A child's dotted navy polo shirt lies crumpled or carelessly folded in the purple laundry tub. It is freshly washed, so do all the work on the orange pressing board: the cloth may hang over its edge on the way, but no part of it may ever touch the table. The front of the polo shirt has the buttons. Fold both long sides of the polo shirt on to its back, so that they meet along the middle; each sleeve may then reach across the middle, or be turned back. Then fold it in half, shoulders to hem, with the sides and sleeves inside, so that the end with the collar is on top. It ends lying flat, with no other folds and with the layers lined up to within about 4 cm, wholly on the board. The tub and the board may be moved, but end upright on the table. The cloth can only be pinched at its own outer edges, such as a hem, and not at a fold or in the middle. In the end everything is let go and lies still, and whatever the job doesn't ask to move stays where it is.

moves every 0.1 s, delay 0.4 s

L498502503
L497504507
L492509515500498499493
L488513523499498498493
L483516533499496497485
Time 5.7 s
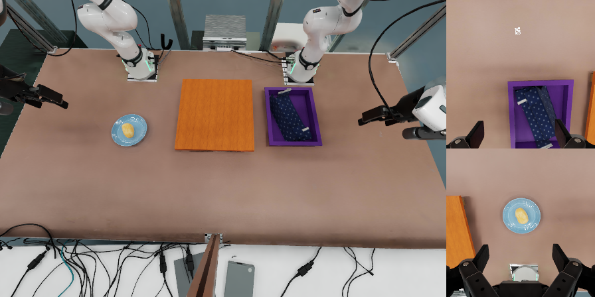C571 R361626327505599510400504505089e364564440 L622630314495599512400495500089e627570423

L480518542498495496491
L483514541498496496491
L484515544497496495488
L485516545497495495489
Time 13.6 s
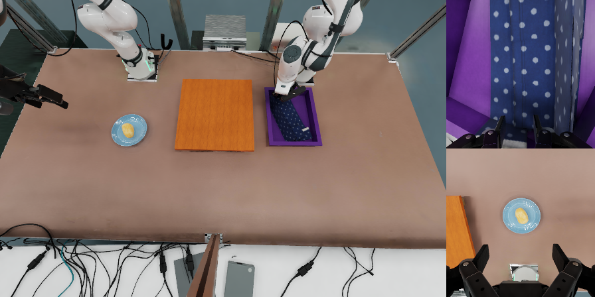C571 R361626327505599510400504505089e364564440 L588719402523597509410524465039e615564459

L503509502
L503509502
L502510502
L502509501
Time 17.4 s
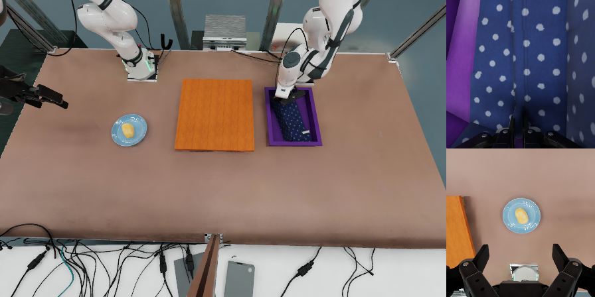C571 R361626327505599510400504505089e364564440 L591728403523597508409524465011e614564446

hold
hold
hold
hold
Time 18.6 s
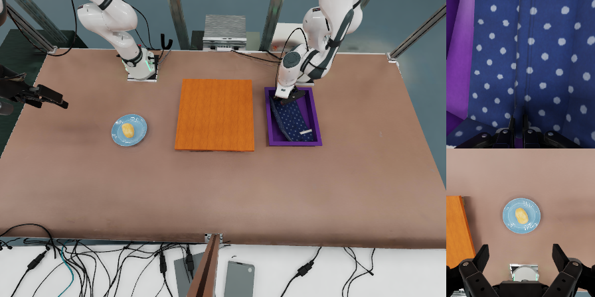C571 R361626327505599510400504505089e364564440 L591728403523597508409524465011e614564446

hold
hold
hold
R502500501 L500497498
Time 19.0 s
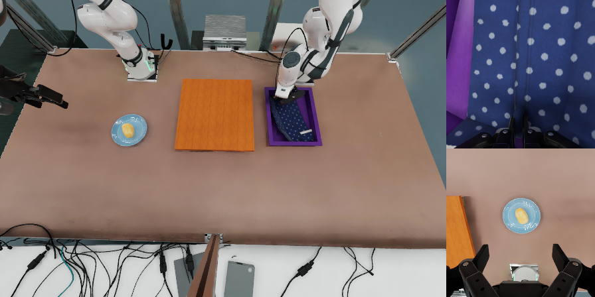C571 R361626327505599510400504505089e364564440 L591728403523597508409524465011e614564446

R504499502499499499500 L500495498
R509499504499497499500 L500489498
R514498506498495498500 L502483498
R521497510497493497500 L504474497
R525495513495491496500 L506466496499502498490
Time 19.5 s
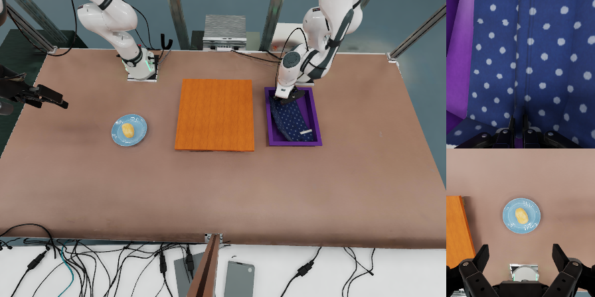C571 R361626327505599510400504505089e364564440 L591728403522597508409524465011e614564447

R531494517494489495500 L507456493499504498490
R534493521493488494500 L508449491500506498490
R527494520494490495500 L508458491499505498490
R528494521494490495500 L508457490500506498490
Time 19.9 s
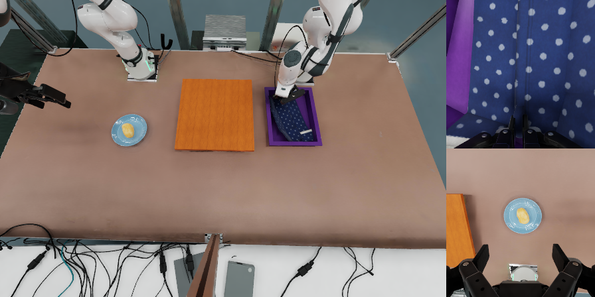C571 R364626328505599510400505501089e364564440 L590725404521597509409523464011e615564452

R530495521494489494500 L508457490501507498490
R531496519494489494500 L508459491503507499490
R533496520494489494500 L507456489503508499490
R533495520494488494500 L508453487503509499490
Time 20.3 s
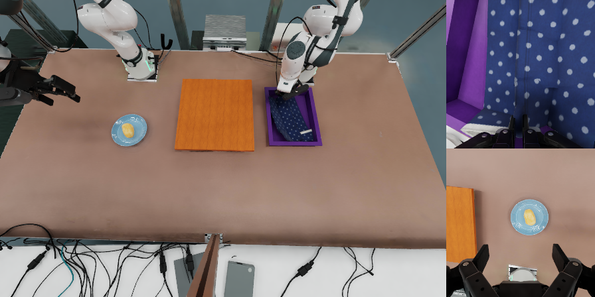C571 R371624330507600506401508492089e365563445 L590714402523597509408524468011e617564467

R534495521494488494500 L509451486504511498490
R534494521493488494495 L510449483503512497490
R533494521493488494495 L512449481503513496490
R533495521493488494495 L514449480503513495490
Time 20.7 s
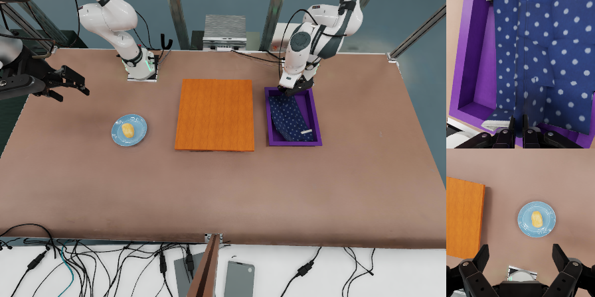C571 R379623334510599503402511482089e365562452 L591703399524597508407526475011e621566477

R525496518495491495500 L514461483503510496490
R525496517495491495500 L515460483503510496490
R526496517494490494500 L516459482503511495490
R530495518494489494500 L517453480503513495490
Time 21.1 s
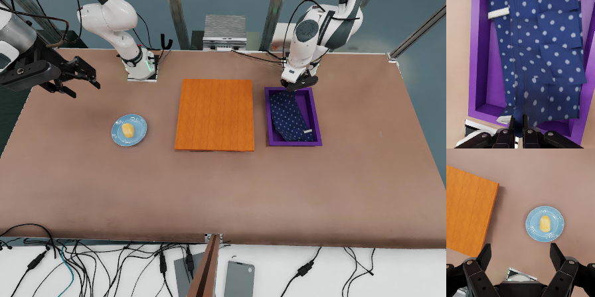C571 R390621339515599499406514468084e364562458 L591688395525596509404526488011e623567483

R524496516495491495500 L516460482502510495490
R525495517495491495500 L516458482503510495490
R527495517494490494500 L517456483503511495490
R530495518494489494500 L518452482504513494490
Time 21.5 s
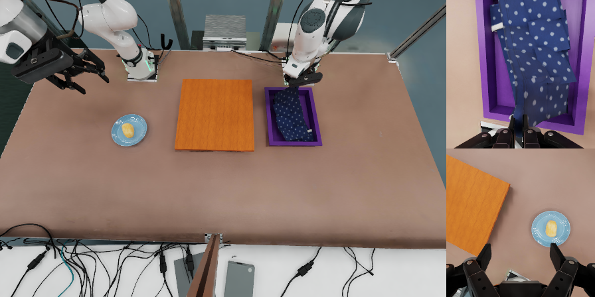C571 R397620342519598497410516459084e364562463 L592677392527596509404527500011e624568484

R524496517495491495500 L517460483503510495490
R525495518495491495500 L516458484503510495490
R526495518494490494500 L516457484504511495490
R530494519494489494500 L517452483505512494490
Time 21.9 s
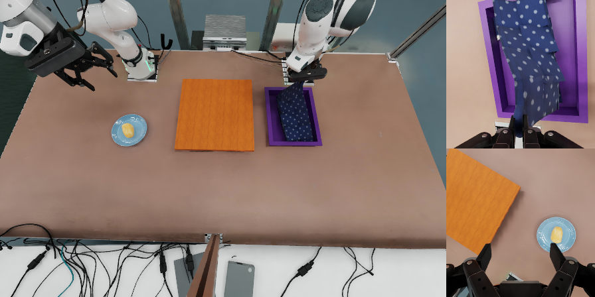C571 R405619346522597495415517451084e363562466 L592665388529595508405528512011e625568485

R524495516495491495500 L515460484504509495490
R525495517495491495495 L515459483504509495490
R526495517494490494495 L514458483505510494490
R529494518494489494500 L515453482506512494490
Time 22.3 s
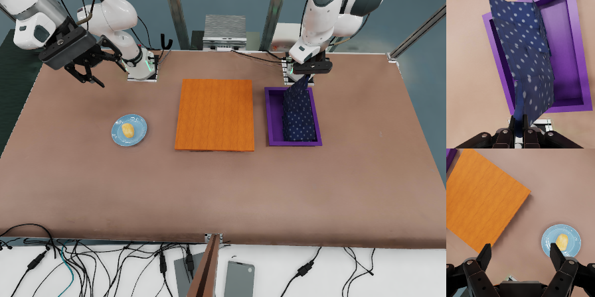C571 R412618349526596494420518442084e363562469 L593653386532595508407529524011e626568484

R523495516495491495500 L513462482505509494490
R524495517495491495500 L513460481506509494490
R525494517494491494500 L513459480507510494490
R528494519494490493500 L513455479508511493490
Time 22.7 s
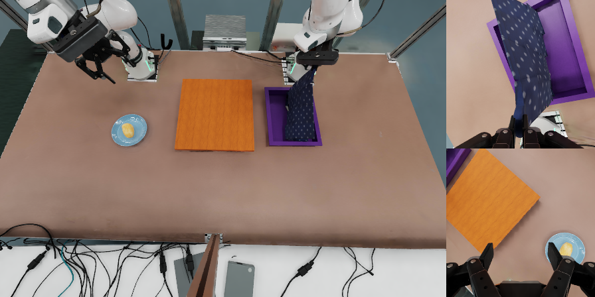C571 R420617352530595493427518434079e362562472 L594641385534594507411529535011e626567484

R523495517495492494500 L512463479506508494490
R523495518495491495500 L512461478506508494490
R525494517494490495500 L512459478506509494490
R529494518494489494500 L513453478507511493490
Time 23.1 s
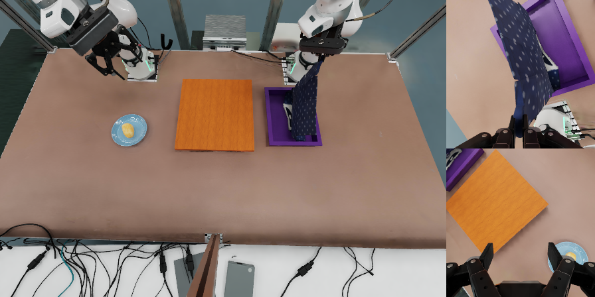C571 R427615356534594492434518427079e361563473 L595629384536593507416529547011e626567482

R523495516495491495500 L512461479506508494490
R524495517495491494500 L511459478506509494490
R526494518494490494500 L510458477507510494490
R529493519494489493500 L511454476508511494490
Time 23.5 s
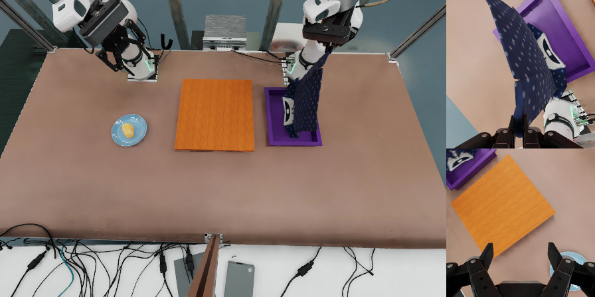C571 R434614359538592491441517421079e360563475 L596617383539592507423528557011e626566479

R534492522493487493500 L507450475509513493490
R537492524493486493500 L503449474509514493490
R531493521494488494500 L501459475508511494490
R533493521494487493494 L495462475509512493490
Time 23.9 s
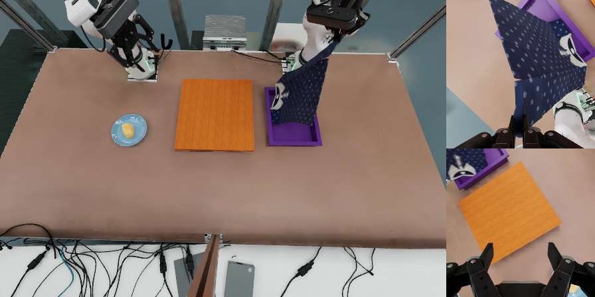C571 R442613363542590491449515415079e359563476 L596606382542591506432527568011e625565474

R536492522493486493494 L492464475510514493490
R529493518494489494495 L494471476508511493490
R532493519494488494500 L488474475509512494490
R535493520494487493500 L484476476510513493490
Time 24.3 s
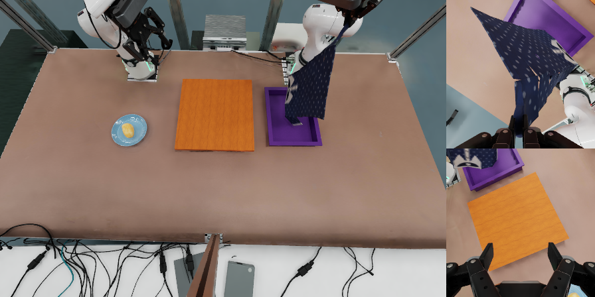C571 R453611368547588492462513409079e358563476 L595592380545589506444523580011e623564467

R528495515495489494500 L488482477508510494490
R528495514495490494500 L484484476509510494490
R527496512496490494500 L483486476509510494490
R524497510496491495500 L486488477508508495490
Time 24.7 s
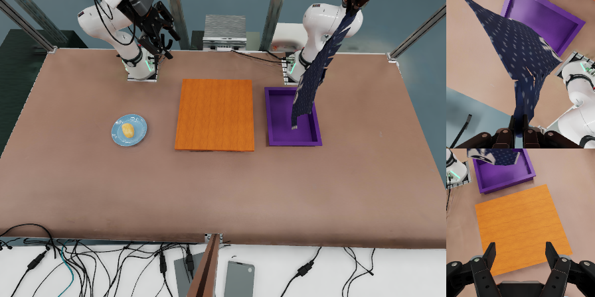C571 R462609373552585493474509404073e358563476 L590584379549587506459517589011e620563458

R523497508497492496500 L486490477507507495490
R522497507497493496500 L488491477506506496490
R521496506498493496500 L491492478506505496490
R518496504498495496500 L494494479504503497490
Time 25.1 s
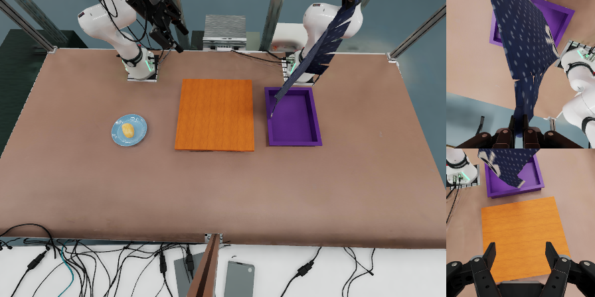C571 R470608378556583495484505401073e357563475 L584579379553585506473511596011e615564450

R516495503499495496500 L496496479504502497490
R516495502499496496500 L497497479503501497490
R516494503499496496500 L498497480503501497490
R515494502498496497500 L498498481503501497490
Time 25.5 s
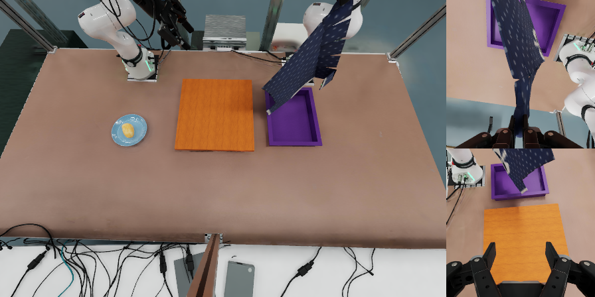C571 R474608380558582496490502400073e357563474 L578576378555583505483505598011e610566442

R515494502498496497500 L498499481502500497490
R515494502499496497500 L498500481502500497490
R513494501499497497500 L500501481501499497490
R511494499500498497500 L503502482501498497490
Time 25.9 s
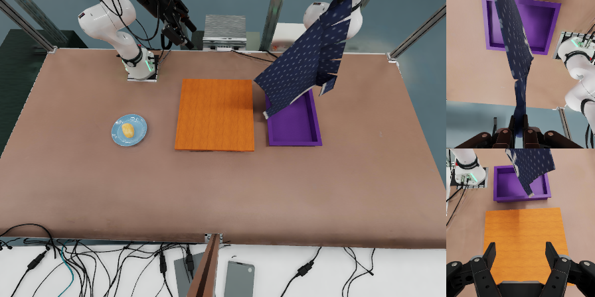C571 R477608382559581497494501400073e358563474 L576574377556583505488502599011e607568438

R510494499500498497500 L505503482500497497490
R509494499500498497500 L506503482500496497490
R508495498500498497500 L507503482500496497490
R508495498 L507503482500496497490
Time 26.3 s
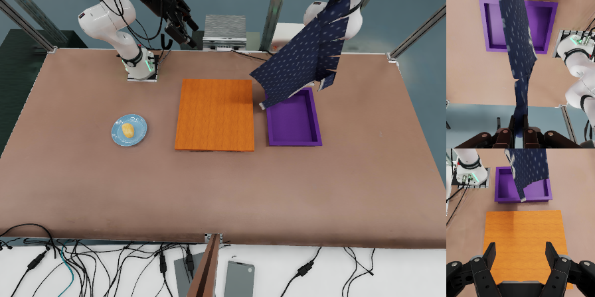C571 R478608383560580497496500400073e358563473 L574573377557582505492500600011e604569436

R507496498 L504504484500497498490
R505497499 L502504489
R503498499 L501502494
L502499499
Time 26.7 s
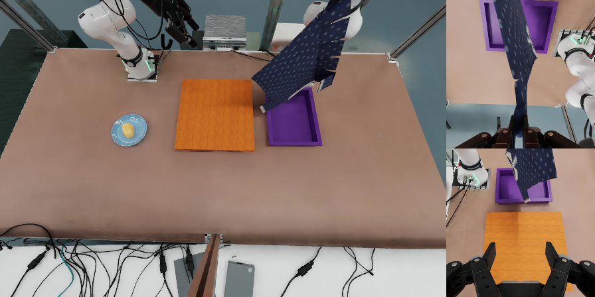C571 R479607383560580498497500400073e358563473 L574573376557582505491500600011e603570434

L502497502
L502496503
R498500501 L502497503
R498500501 L502498502
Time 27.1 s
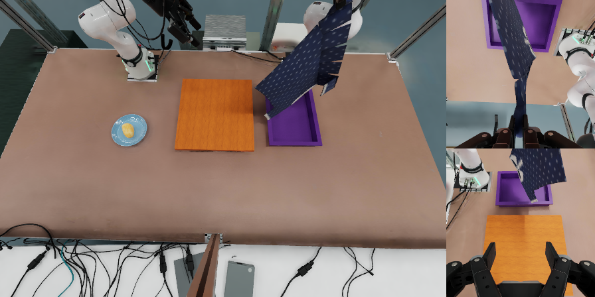C571 R481606382562579499498500400073e359563472 L575575372558581507489499599011e601571431

R498500501 L502499502
L502500501
L502500501
L502500501
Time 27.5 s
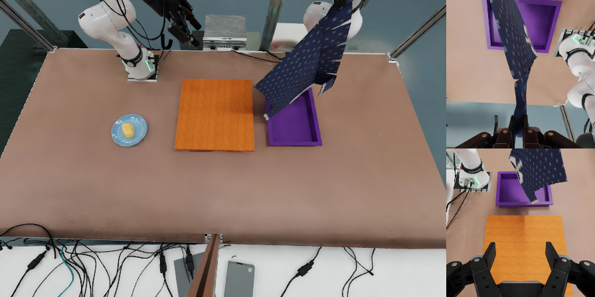C571 R481606382562579499498500400073e359563472 L574574372558581507489499599011e601571431

L502500501
L502501501
L502501500
L502502500
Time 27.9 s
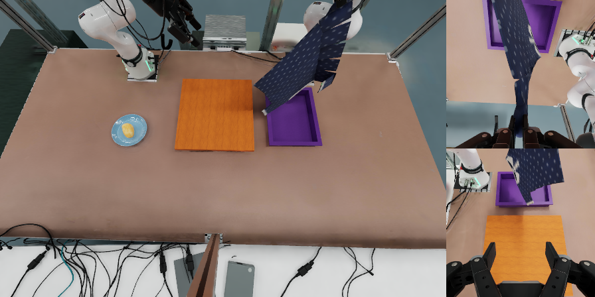C571 R481606382562579499498500400073e359563472 L575574372558581507489500599011e601571431

L501501499
hold
hold
hold
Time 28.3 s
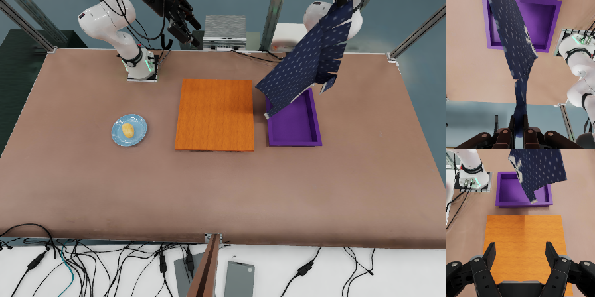C571 R481606382562579499498500400073e359563472 L575574373558581507489500599011e601571432

hold
hold
hold
hold
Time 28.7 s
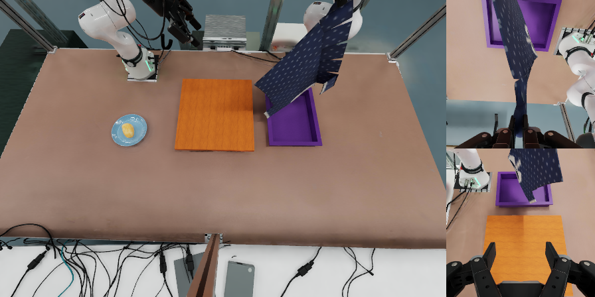C571 R481606382562579499498500400073e359563472 L575574373559581507489500599011e602571432

hold
hold
hold
hold
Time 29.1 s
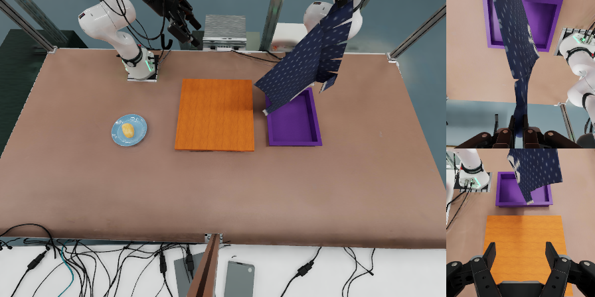C571 R481606382562579499498500400073e359563472 L575574373558581506489500599011e602571432

hold
hold
hold
hold
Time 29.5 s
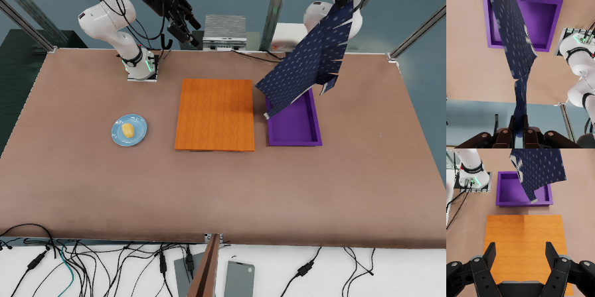C571 R480606382562579499498500400073e358563472 L575574373558581506489500599011e602571432

hold
hold
hold
hold
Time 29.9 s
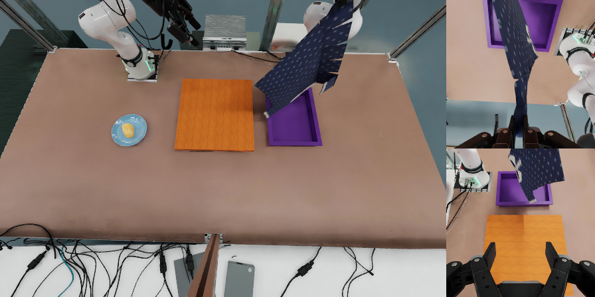C571 R480606382562579499498500400073e358563472 L575574373558581506489500599011e602571432

hold
hold
hold
hold
